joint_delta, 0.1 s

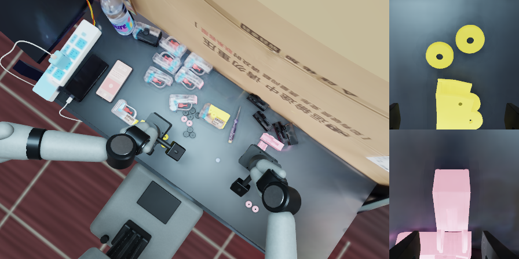R joints -53 33 -59 -73 -75 -45 -41, 535 -165 56, 30 -1 -96, 2 100 -1, 38. L joints -52 44 -73 -110 -7 56 -56, 399 133 51, 0 0 -100, -100 -2 0, 66. Camera 441 -2 834, 6 6 -100, 59 -81 -1

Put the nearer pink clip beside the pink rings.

R513488500515484505508501 L484439578579534589463501
